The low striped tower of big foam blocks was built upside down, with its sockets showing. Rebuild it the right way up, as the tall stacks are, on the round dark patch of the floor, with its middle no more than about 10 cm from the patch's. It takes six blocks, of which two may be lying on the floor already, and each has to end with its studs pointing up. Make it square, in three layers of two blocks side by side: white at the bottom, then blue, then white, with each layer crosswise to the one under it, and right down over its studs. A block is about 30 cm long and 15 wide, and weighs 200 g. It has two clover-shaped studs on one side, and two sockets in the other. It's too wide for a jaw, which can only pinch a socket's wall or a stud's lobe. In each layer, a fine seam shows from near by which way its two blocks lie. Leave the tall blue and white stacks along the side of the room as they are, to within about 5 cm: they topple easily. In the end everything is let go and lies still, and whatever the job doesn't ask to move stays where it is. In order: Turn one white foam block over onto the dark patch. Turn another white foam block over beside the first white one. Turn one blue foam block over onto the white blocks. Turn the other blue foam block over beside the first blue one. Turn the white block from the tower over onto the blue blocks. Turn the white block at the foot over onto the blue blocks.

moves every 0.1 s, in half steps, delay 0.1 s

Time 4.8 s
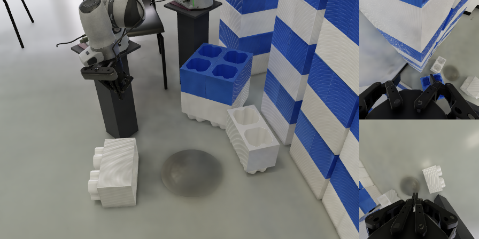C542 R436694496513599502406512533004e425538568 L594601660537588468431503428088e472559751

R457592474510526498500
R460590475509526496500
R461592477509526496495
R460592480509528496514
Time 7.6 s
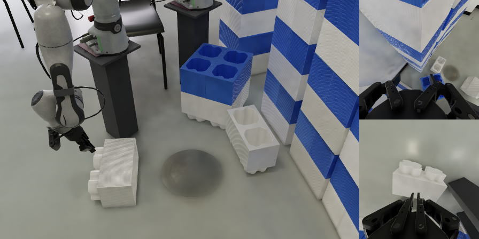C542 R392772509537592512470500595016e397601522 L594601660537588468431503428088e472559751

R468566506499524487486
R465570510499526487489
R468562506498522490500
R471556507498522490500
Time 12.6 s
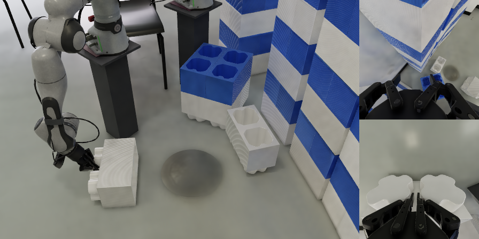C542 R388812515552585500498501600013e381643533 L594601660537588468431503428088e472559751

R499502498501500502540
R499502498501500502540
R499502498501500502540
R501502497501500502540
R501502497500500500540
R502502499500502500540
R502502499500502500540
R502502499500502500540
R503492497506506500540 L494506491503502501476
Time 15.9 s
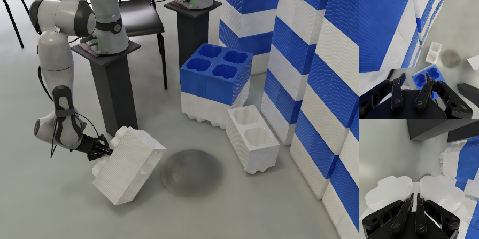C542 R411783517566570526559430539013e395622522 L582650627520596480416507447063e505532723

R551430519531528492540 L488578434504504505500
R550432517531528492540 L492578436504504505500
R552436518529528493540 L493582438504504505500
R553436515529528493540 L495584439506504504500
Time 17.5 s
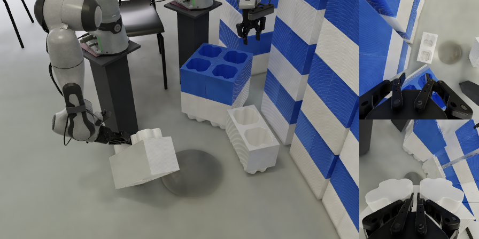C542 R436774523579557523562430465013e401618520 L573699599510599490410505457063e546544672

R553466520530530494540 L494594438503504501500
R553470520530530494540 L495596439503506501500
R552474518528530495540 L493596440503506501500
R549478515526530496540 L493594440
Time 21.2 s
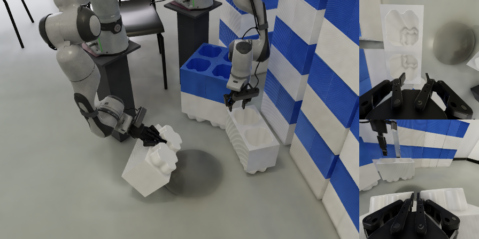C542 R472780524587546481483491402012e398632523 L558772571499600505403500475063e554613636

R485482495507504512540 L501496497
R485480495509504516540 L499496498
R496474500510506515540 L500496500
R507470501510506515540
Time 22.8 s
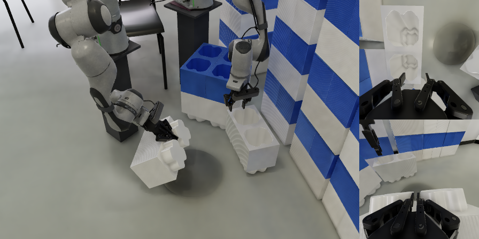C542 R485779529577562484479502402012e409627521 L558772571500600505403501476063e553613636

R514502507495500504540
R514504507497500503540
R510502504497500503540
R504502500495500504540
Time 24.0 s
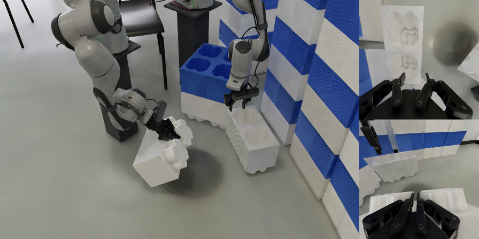C542 R488780531576563483479500402012e411628521 L558772571500600505403501476063e553613636

R499498498500500500540
R499498498500500500540
R497498499500500500540
R497498499500500500540
R507498497500502496540
R515498494501504493540
R532500487503508486540
R547500483503512480540
R559506481504516473540
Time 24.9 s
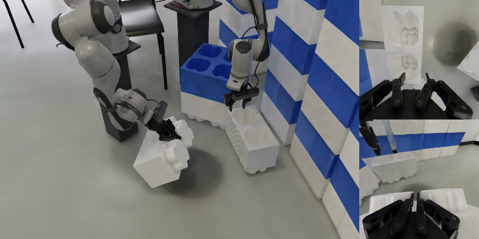C542 R490779529577561481476500403012e411629521 L558772571499600505403501475063e554613636

R564512483505518470540
R562520484505518470540
R560526482505518470540e507576523
R552530484506516472540e510572524
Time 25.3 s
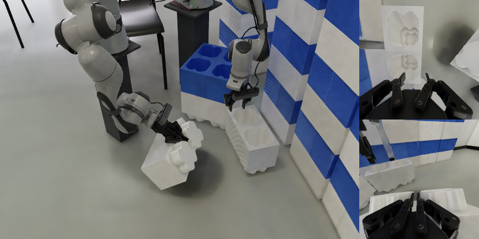C542 R499780526582552476469504405012e412635523 L558772570499600505403501475063e554613636

R544532487506514476540
R534530493503508481540
R526526496503506486540
R519522499504502488540
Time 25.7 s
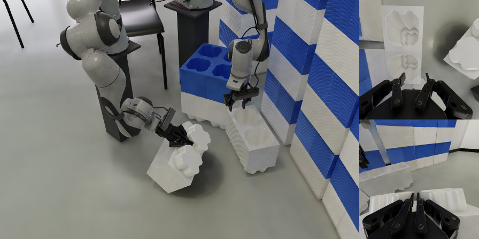C542 R503784524584546472465507407012e414642525 L558772570499600505403501475063e554613636

R513520501503502490540
R500516506503500492540
R490512513502500495540
R473508519502500495540
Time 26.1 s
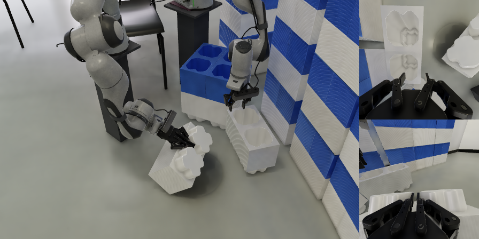C542 R504785523585544471464508407012e416644526 L558772571499600505403501475063e554613636

R460504525503500497540
R444502531503500497540
R429502537504498499540
R418504542506498500540
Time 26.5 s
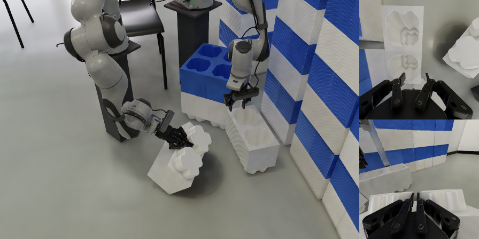C542 R501785524586542470464507407012e415644525 L558772571499600505403501475063e554613636

R414506543506498500540
R425508539507500501540
R431512536508500503540
R438516533508500503540
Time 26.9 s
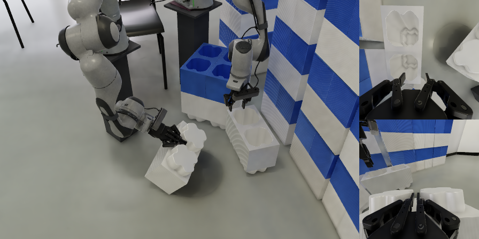C542 R494784526586541470464508407012e412643525 L558772571499600505403501475063e554613636

R444516531506500504540
R447518530505500502540
R455518527505498502540
R455520527505498502540
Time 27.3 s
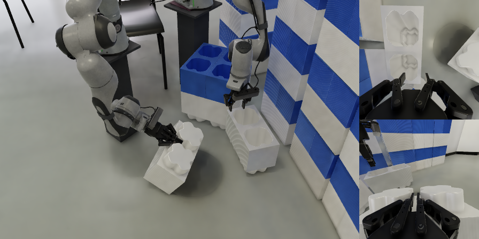C542 R490784528586541470464508407012e410642525 L558772571499600505403501475063e554613636

R457520526506498504540
R455522527506500504540
R458522525506500504540e473510507
R462520524506500504540
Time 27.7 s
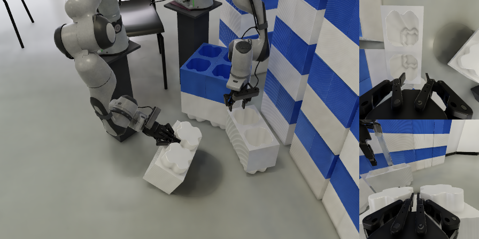C542 R487784529586541470464508407012e408642525 L558772571499600505403501476063e554613636

R468520523506500504540
R472520522506500504540
R476520520506500504540
R478520520505498502540
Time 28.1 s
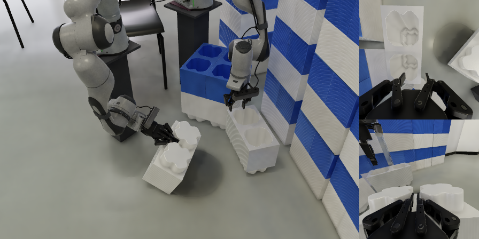C542 R486784529586541470464508407012e407642525 L558772571499600505403501476063e554613636

R480520519505498502540
R485520517505500502540
R491518514505500502540
R494518513505500502540
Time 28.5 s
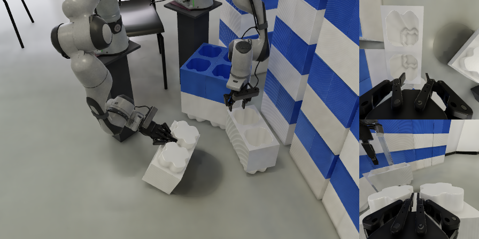C542 R484784530586541470464509407012e405642525 L558772571499600505403501476063e554613636

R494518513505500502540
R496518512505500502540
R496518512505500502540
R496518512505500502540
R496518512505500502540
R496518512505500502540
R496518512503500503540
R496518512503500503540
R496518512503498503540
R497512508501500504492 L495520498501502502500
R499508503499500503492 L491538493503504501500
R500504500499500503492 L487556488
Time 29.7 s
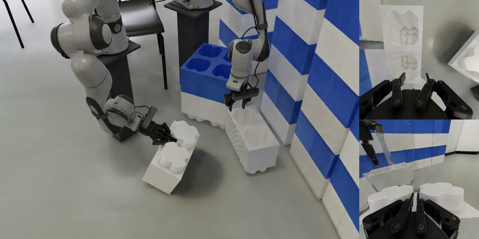C542 R484784530586541470464509407012e405642525 L557772571499600505403500476063e554614636

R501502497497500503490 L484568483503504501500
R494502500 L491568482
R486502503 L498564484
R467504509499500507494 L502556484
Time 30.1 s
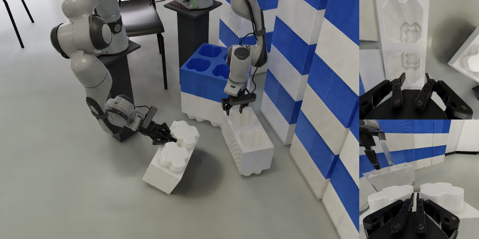C542 R482785531586542471464508407002e405642525 L555781571497600505402499478063e553622636

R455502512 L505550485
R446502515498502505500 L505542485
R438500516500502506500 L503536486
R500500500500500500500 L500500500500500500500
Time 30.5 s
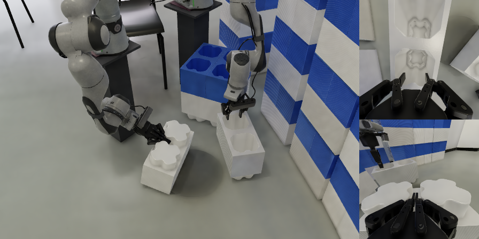C542 R475788534584547471464508407004e403642526 L555787571497600505402499478063e552628637

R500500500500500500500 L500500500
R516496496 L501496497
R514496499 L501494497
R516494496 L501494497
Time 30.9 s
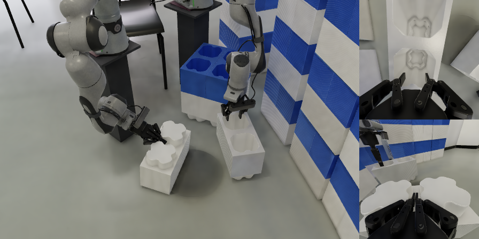C542 R471789534583549471463508407004e402642526 L555788571497600505402498478063e552629637

R516494496 L501494497
R516494496 L501494497
R514494497 L499482498
R510494498 L499468496
R501494502 L490460491497502499500
R491494506 L482454488
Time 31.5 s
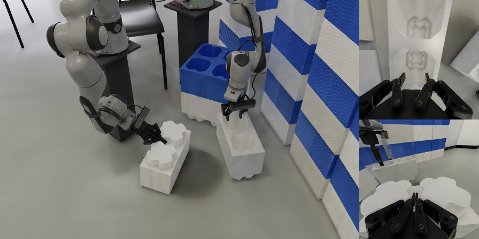C542 R471789534583548471463508407004e402642526 L555787570497600505402498478063e552629637

R481494507 L467460481495506498500
R472490511 L454466476492508497500
R467482513e467490503 L442480469491510495500
R462470513e458482502 L439490466491510493500
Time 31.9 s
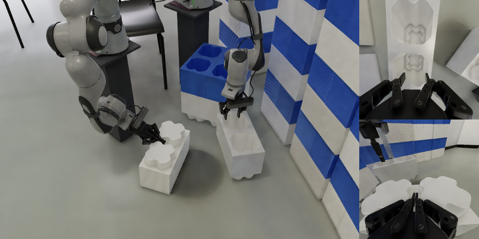C542 R469790536582549472464508407004e400642526 L549781565497600500402497482063e550625636

R462456513 L449504469490508491500
R460444512 L461514473490504491500
R465432510 L479526480493502492500
R473428507 L492534486495500493500
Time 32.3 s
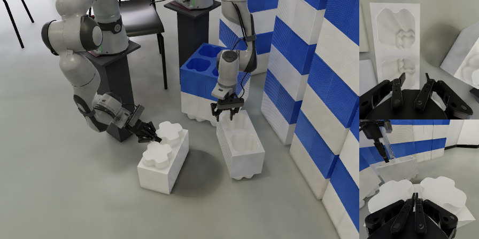C542 R464787538582549472464508407004e396640526 L540781561498600497401497488063e545625634

R480428504 L503536486495498493500
R486434503e467448494 L507536486495496493500
R490440502e466454496 L507532486495498493500
R490446502 L507530486496498495500
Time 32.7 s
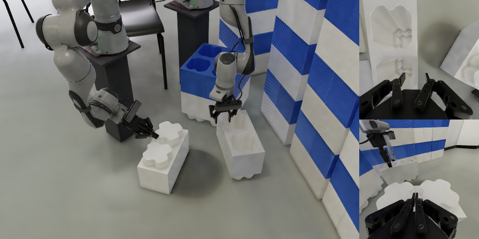C542 R462782538583549473464508407004e394635525 L540785561498600496401497488063e543628634

R492452501 L505526485496498495500
R494454500 L505524485498498494500e477532501
R496462501 L504526488498498494500e475532502
R498468501 L504526488498500494500
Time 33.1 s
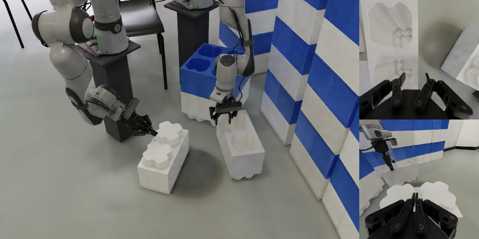C542 R461778538583549472464508407004e392632525 L540787561498600496401498487063e543631634

R500472500 L504522488498500494500
R499476498e478486504 L504518488
R499478498e478488504 L506514489
R497482497 L506512489
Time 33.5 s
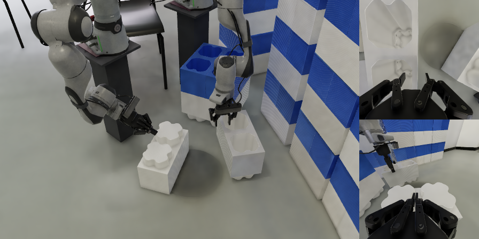C542 R461776539583548472464508407004e391631525 L540789561498600496401498486063e541632634

R496488500 L504510490
R498494501 L503510492
L500508496
R504502500 L501506497
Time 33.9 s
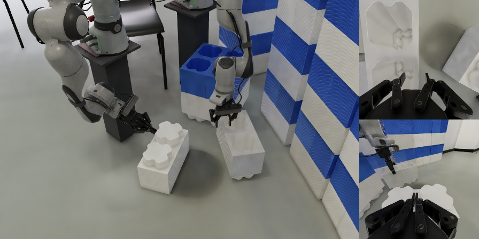C542 R460774538583547471463508407004e388629525 L541790560500600495401499487063e540634635

R503504501
R501504502
R500504500
R500504500
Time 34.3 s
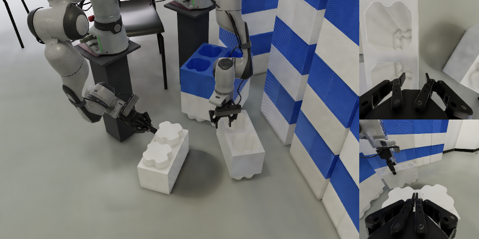C542 R461774538583547471463508407004e388629525 L541790559501600495401500487063e540635635

hold
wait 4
L499522503
L498540501
L498544501
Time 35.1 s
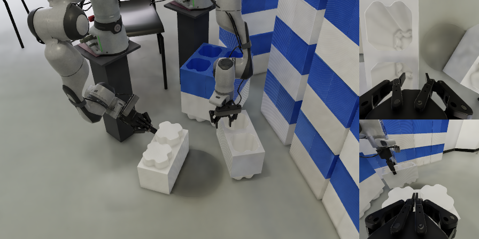C542 R461774538583547471464507407004e388629525 L541791560501600495401500487063e540636635

L496542500
L494536496
L494520491
L494508490
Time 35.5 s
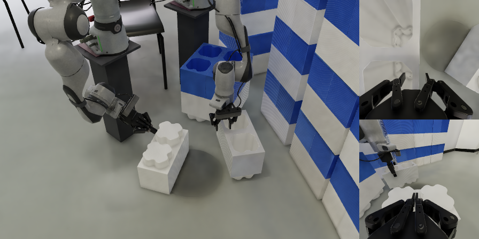C542 R461774538583547472464507407004e389629525 L541797561501600495401500485063e539641637

L494502490501502502460
L493500492501502502460
L493500494501504502460
L493502499501504502460
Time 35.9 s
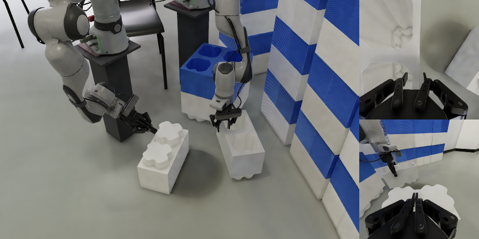C542 R461774538583547472464507407004e389629525 L542797560501600494401500485044e539642637

L493502499501504502460
L495502498501504502471
L497502499501502502481
L499502498500502500487
